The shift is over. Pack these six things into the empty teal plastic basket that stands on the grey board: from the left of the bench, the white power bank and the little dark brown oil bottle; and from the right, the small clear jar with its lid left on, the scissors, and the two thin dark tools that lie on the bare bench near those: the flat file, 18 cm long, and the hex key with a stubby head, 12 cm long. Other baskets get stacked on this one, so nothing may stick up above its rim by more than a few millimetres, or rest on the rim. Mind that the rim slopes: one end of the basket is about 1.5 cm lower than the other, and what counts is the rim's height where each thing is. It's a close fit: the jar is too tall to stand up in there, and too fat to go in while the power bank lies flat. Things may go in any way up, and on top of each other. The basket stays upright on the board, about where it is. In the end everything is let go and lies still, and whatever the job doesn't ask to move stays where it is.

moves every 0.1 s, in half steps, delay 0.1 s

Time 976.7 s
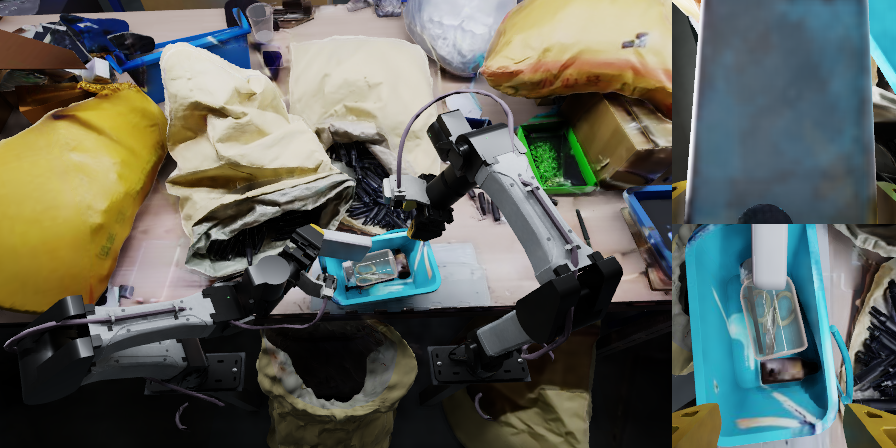C560 R530673350455589500498499600053 L489687347549532581467593483073

L567426517522500483490
L562424516520500482490
L546418517517498481490
L542416518516498480490
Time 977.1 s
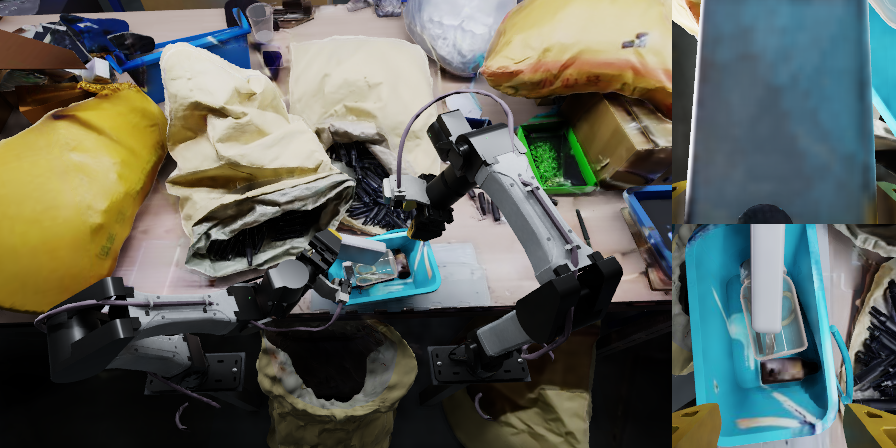C560 R530673350455589500498499600053 L497689347551530581464593488073

L539420517516498480490
L540422514514498481490
L537424513514498481490
L535426513514498481490
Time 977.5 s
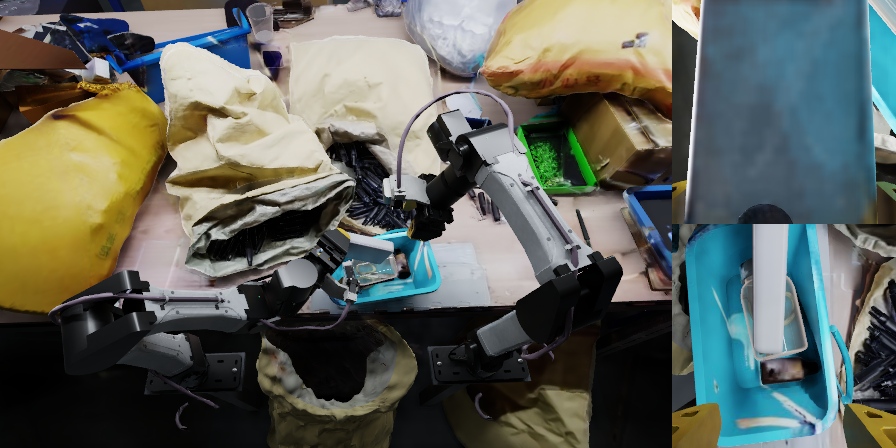C560 R530673350455589500498499600053 L501689347552529581464593490073

L535428513513498481490
L534430511513498481490
L532430512511498482490
L526430510511498482490
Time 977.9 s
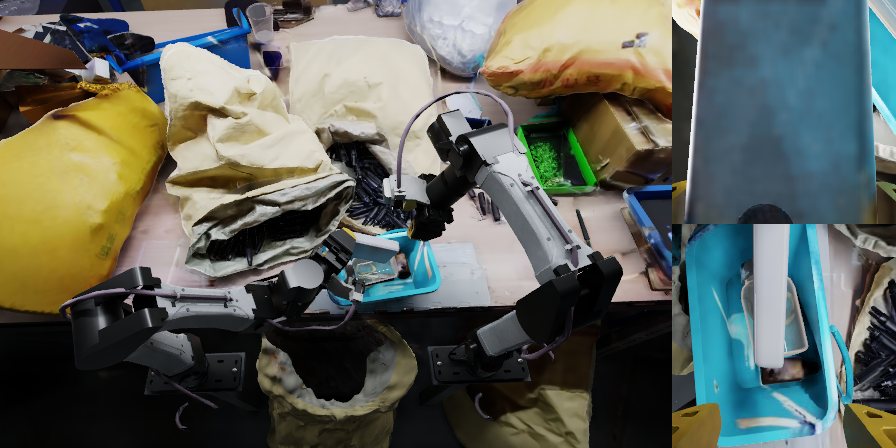C560 R530673350455589500498499600053 L503689348552528581464593491073

L522430511511498482490
L519430510511498482490
L519430510511498482490
L519430510511500482490
L519430510511500482490
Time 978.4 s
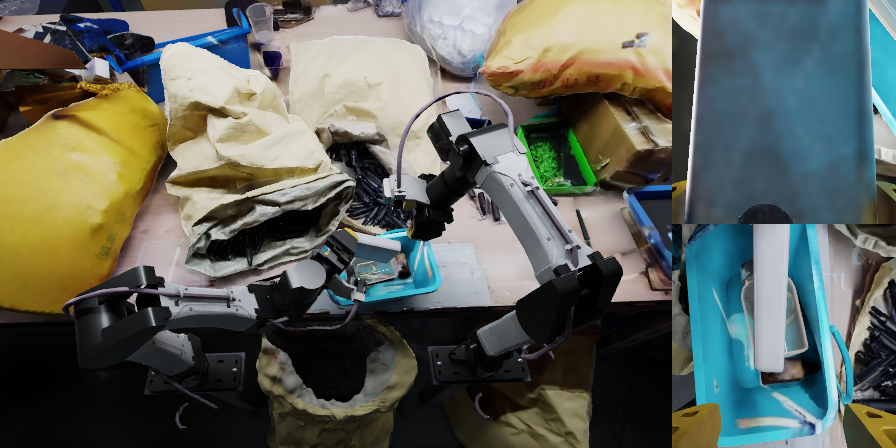C560 R530673350455589500498499600053 L504689348552527581464593492073

L518434511509498483490
L512444509506498483490
L503462505505498488490
L497480502502498495490
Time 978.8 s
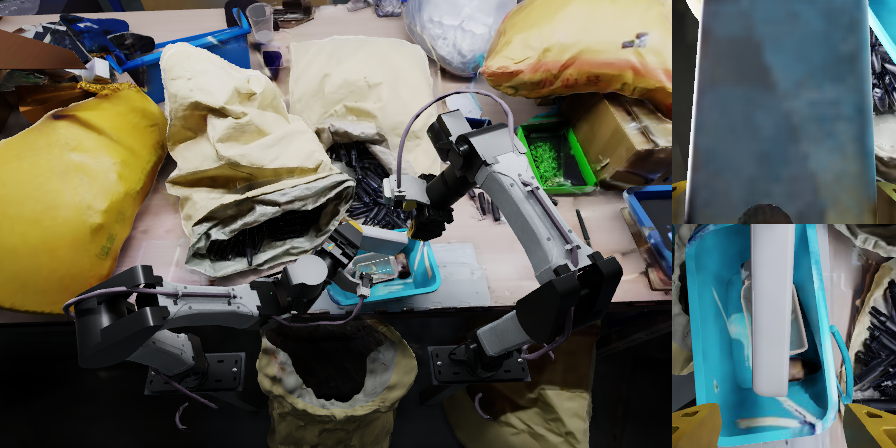C560 R530673350455589500498499600053 L507683349553521582469595495073

L494488501
L495486503
L497488502
L498494501
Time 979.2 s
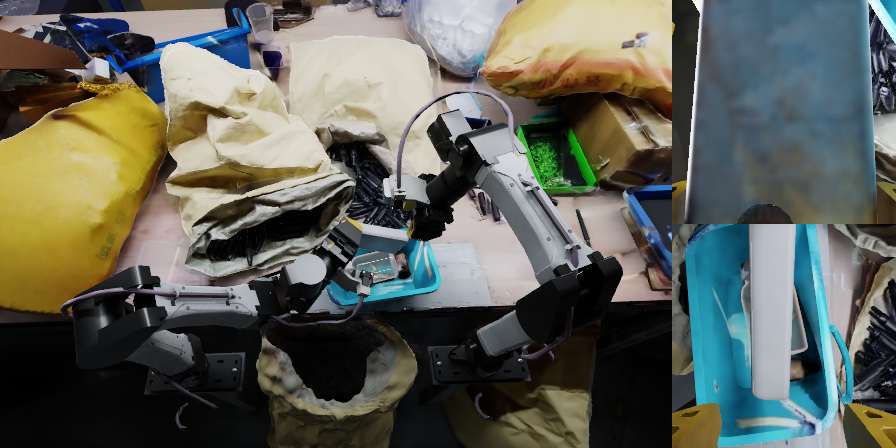C560 R530673350455589500498499600053 L506681349553520582470595496073

hold
hold
hold
hold
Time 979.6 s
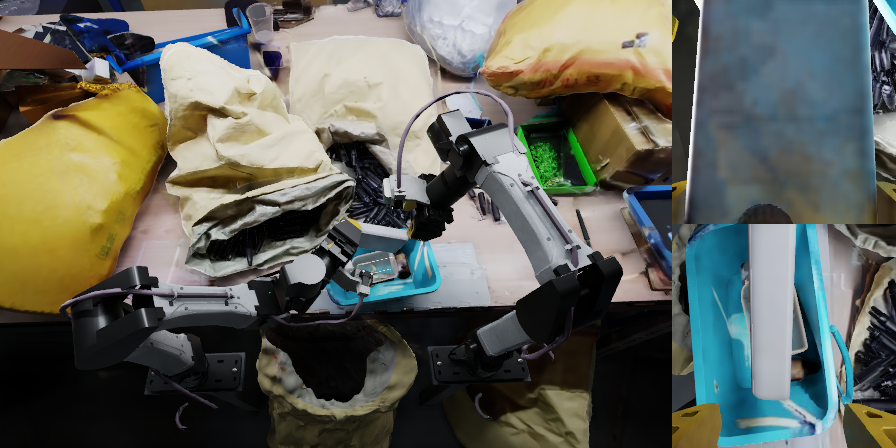C560 R530673350455589500498499600053 L506681349553520582470595496073

hold
R479508496
R459516493500504500500
R464516493
R469526485494508497500
R473528488494508497500
